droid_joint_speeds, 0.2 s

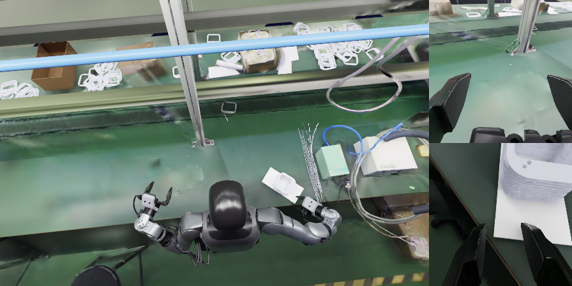R joints 17 -58 4 57 54 -62 89, 73 -344 18, 47 59 -65, 82 -57 7, 35. L joints 11 18 77 -41 -24 50 -82, 160 281 152, 90 -36 -24, -36 -93 5, 82. Camera 0 44 1108, 34 -1 -94, -6 -100 -1

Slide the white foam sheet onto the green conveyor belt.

[0.00, 0.02, -0.01, 0.03, 0.01, -0.02, 0.04, 0.58, 0.00, 0.00, 0.00, 0.00, 0.00, 0.00, 0.00, 0.00]
